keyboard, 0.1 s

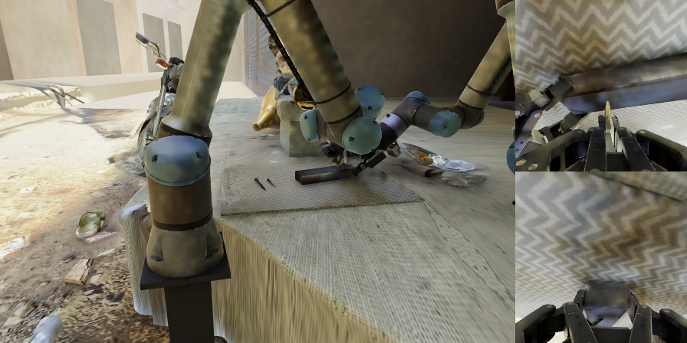R 298 322 994, -71 67 -23, 30 0 -95, 57. L 252 289 1005, -3 67 74, -100 0 -4, 11. Camera 369, 0 31 95, 100 0 0

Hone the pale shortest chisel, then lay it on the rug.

R> x40 L> a5 s2 x11
